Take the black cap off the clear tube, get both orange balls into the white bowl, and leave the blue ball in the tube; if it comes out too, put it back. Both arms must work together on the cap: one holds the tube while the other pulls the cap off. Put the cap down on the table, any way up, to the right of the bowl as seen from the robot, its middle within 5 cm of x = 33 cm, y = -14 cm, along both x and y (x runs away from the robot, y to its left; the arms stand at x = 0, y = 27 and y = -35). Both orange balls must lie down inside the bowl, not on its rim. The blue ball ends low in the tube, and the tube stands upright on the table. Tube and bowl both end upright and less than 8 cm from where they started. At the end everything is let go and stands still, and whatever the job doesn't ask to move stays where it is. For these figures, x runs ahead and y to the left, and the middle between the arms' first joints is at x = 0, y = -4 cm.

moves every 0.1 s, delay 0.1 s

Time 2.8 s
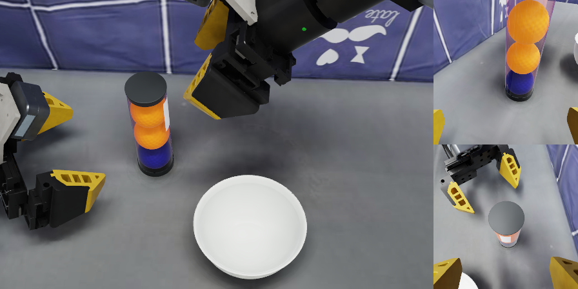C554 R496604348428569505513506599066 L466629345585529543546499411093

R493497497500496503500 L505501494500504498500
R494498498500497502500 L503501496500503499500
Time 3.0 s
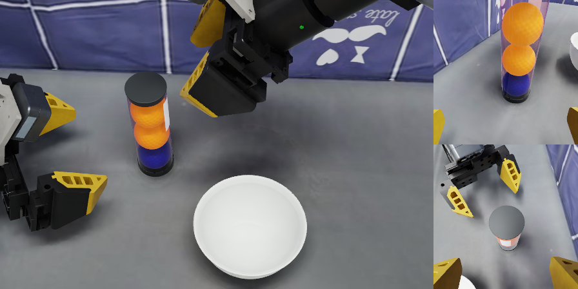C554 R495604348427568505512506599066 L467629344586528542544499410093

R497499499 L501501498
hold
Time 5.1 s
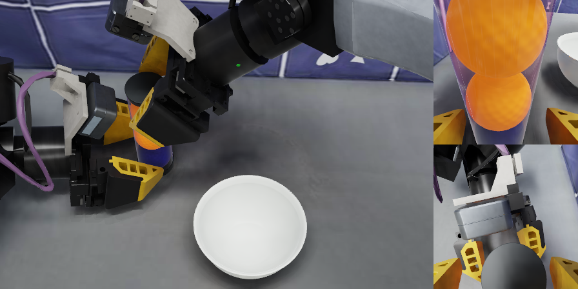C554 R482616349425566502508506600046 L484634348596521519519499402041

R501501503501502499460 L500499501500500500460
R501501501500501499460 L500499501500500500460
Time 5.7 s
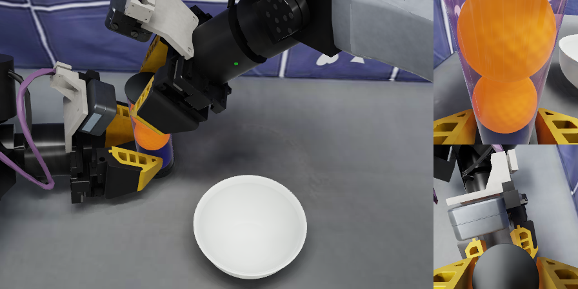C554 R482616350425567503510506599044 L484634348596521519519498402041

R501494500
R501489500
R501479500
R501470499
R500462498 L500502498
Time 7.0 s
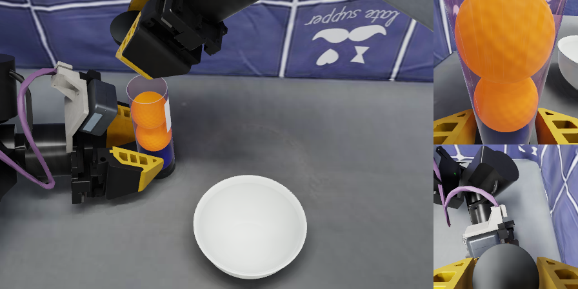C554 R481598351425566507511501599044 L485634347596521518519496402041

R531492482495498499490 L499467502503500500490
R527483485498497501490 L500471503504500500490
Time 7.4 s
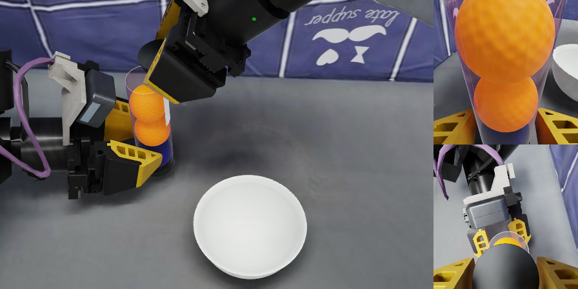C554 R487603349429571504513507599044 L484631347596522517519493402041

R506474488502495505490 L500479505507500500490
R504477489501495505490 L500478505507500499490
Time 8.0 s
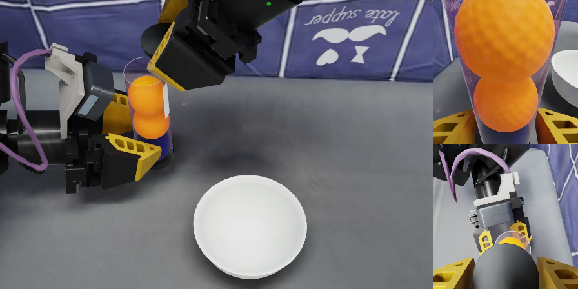C554 R488597347426567504510505599044 L484628347596522518520495402041

R502502498 L500496503
R501508499 L500497503
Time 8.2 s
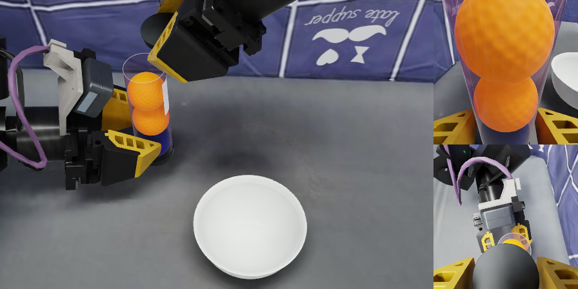C554 R489594347425566504509504600044 L484627347596521518520496402041

R501507500 L500498501
R501506500
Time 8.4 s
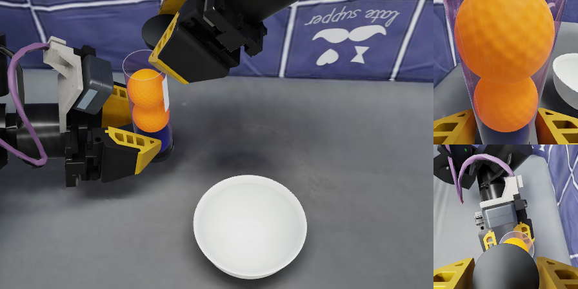C554 R489594346425566503509505599044 L484626348596521519520497402041

R500505501
R500504501
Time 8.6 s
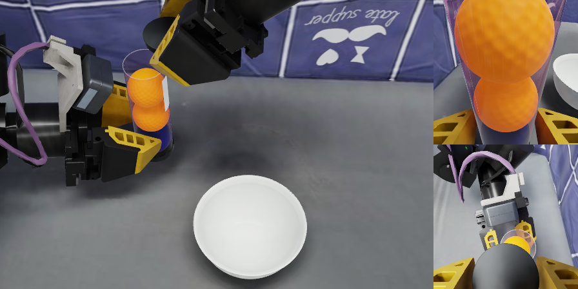C554 R489595346425566503509506599044 L484626348596521519520497402041

R500504502
R500504501
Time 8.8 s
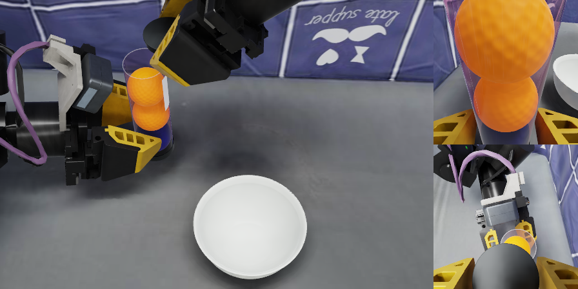C554 R489595346425566503509506599044 L485626348596521518519498402041

R500504502
R500503502 L500502499
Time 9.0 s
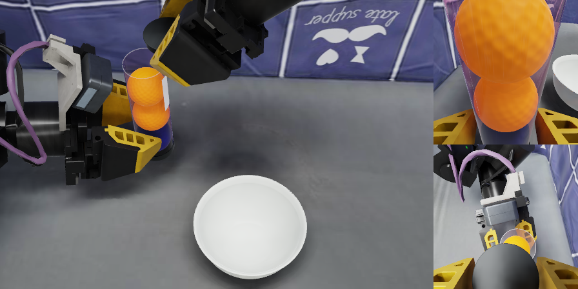C554 R489595346425566503509506599044 L485626348596520518519498402041

R500503502
R500503501 L500502500
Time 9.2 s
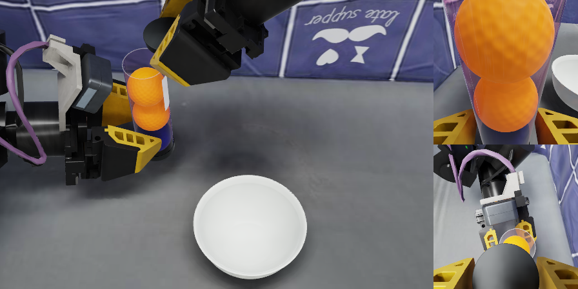C554 R489595346425566503509506599044 L485626348596520518519498402041

R499503501 L500502500
R499503501 L500502500
R499503501 L500502500
R499503501 L500502500
R499503501
R504500498503499501490
R509497494506497503490
R530501480507496504490 L499498501500499501490
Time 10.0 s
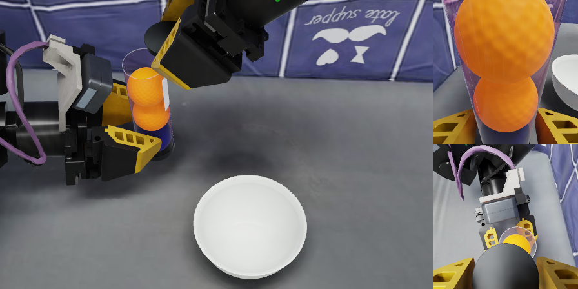C554 R490598346426568501509508599044 L485625348596520518518498402041

R549489469510495506490 L498494502
R559484468514495509490 L496486503502496505490
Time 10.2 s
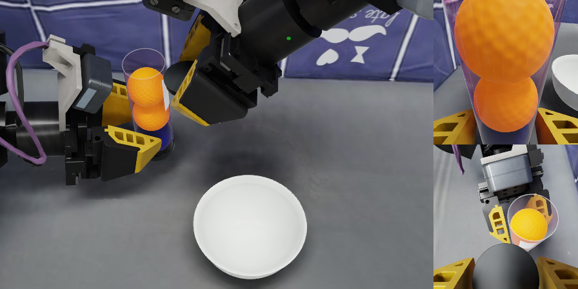C554 R496607341430571498509512599044 L485625348596520518518499402041

R557486477518494512490 L495479504504494510490
R551506487518493511490 L493477502507490515490
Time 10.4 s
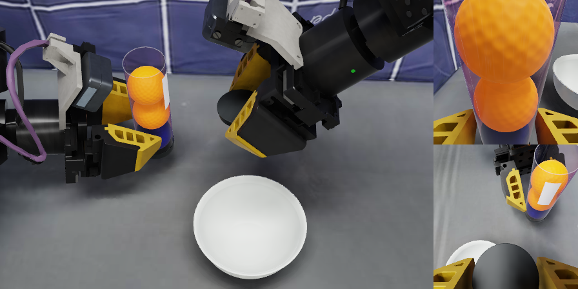C554 R511607334428569500509509599044 L484624348596522519519500402041

R547525494516493509490 L492478501511487520490
R541539501515494508490 L491488498511485522490
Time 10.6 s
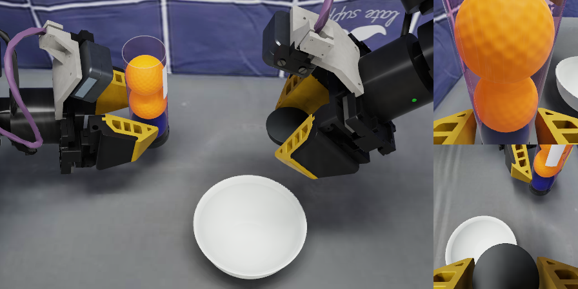C554 R518612332427568502509507599044 L484620349594526524522507403041

R537543505514495507490 L491500493509484524490
R528542506513496506490 L491510488507484525490
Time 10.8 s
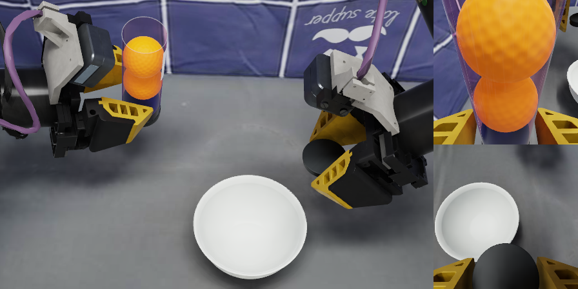C554 R529625331427568503509506599044 L483614350588532534528522407041

R521545508510497505490 L489513488507483525490
R512547503504497504490 L486511490509482525490
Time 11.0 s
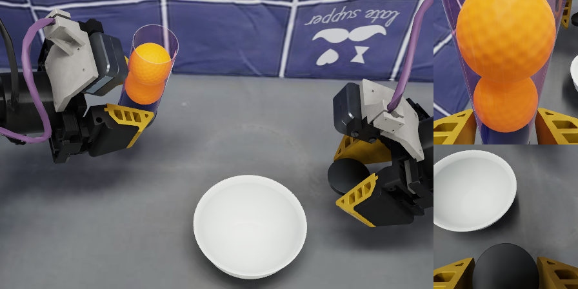C554 R533630332426568505510503599044 L483615348584538539530527409041

R508546497500497503490 L484508491510482525490
R503530495500497503490 L483507492511481525490
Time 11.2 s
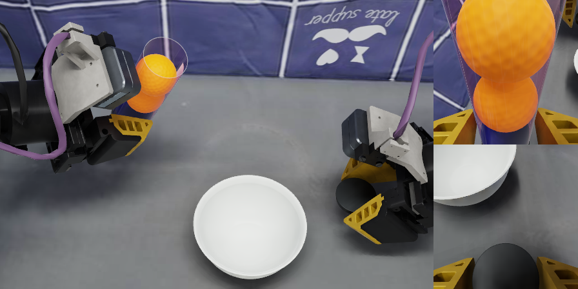C554 R537640331427568504510505599044 L482615346577544547533536413041

R499518494500497503490 L482505492512481526490
R498509495500498502517 L481505492512480526490
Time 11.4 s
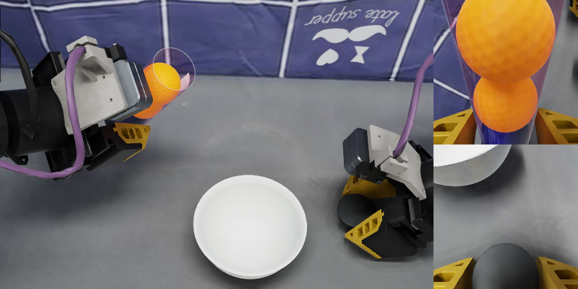C554 R537645331426567503509505599044 L482615345568549554534545417041

R499509494499498501517 L479504493513480526490
R500509492498498500515 L477503494514479525490
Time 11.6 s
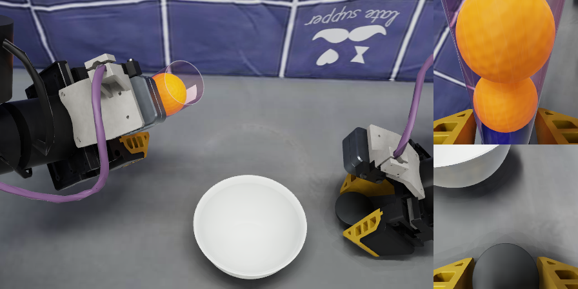C554 R537645332425566504509504600052 L482615343559552562533554423041

R501509492 L475502494514479525490
R503499490496499499500 L475499495516478524490
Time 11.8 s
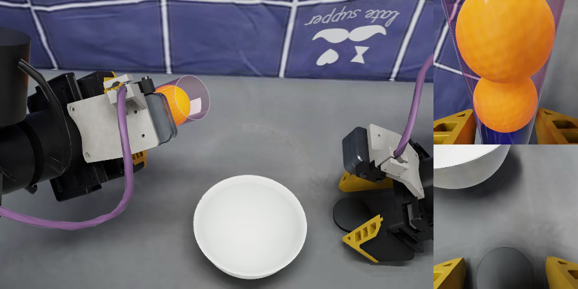C554 R537645332425566504508503600059 L481616341549555568530562428041

R504490488495499499500 L476494496518478524490
R503465488494500498500 L476490497520478523490
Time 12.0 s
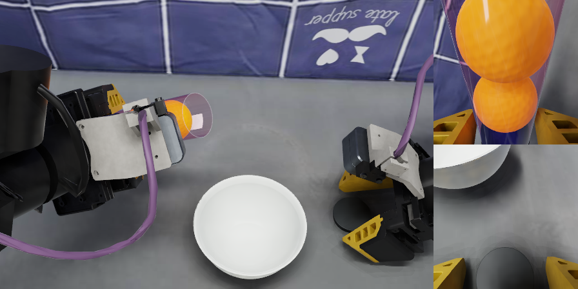C554 R537645332425566504508504600059 L480618339538556573526569433041

R502441488494501497500 L476485498522478522490
R491421493497503496492 L477485497522479520490
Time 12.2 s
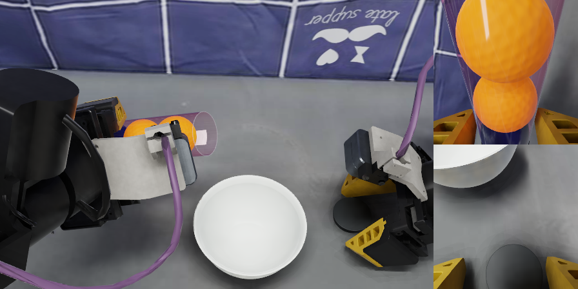C554 R537643329425567500508508599059 L480619337528555578521576439041

R480411498501504496492 L480486495521480518490
R459425492502504496468 L483489494518483515490
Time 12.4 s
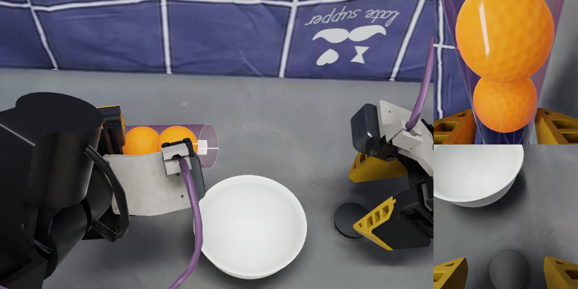C554 R535627331426567503509505599052 L480620335517550585513584447041

R444443484501502495472 L485493495515485512490
R445471483499502495477 L485496497511487509490
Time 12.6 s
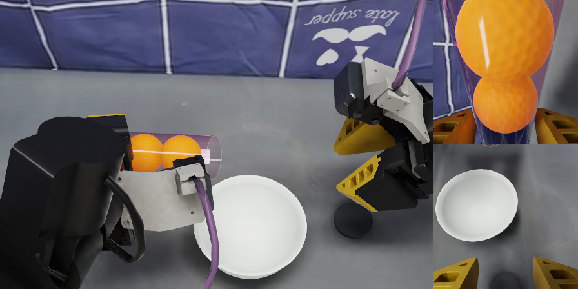C554 R528620329427568503508504600032 L480619334513547587510587452041

R453487488500502496491 L486500497508489507490
R472497498500504497494 L486501498506490505490
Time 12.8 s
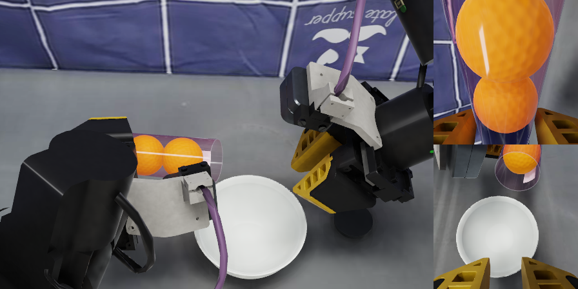C554 R518617324429570499504505600018 L480619333509544589507589455041

R482502506501504498500 L486501499505491503490
R489498511502504500500 L486500500505492502490
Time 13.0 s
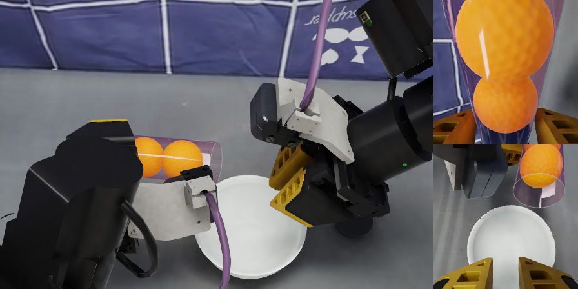C554 R515620322431572497505509600015 L480619333507543590506590457041

R492492512504504501500 L487500500504492501490
R492487511505503502500 L487501499504493501490
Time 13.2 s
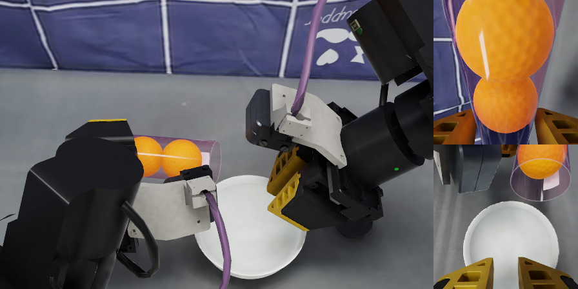C554 R515621322432573497506510599015 L480619333507542590506590457041

R492486510505502502500 L488501500504493501490
R493486509505502502500 L489500500503493501490
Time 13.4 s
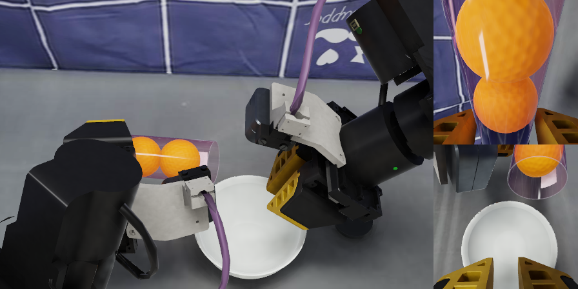C554 R515621322432573498507510599015 L478619333505541591506591458041

R493486509505502502500 L492498501502495501490
R493487508505501502500 L495497500502496500490
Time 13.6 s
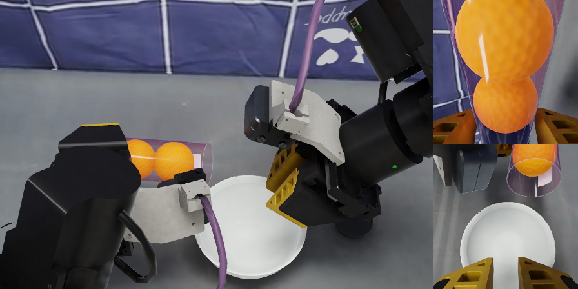C554 R514620323432573499507509599015 L477620333502541591506591459041

R495490505503501502500 L498498500
R497494503
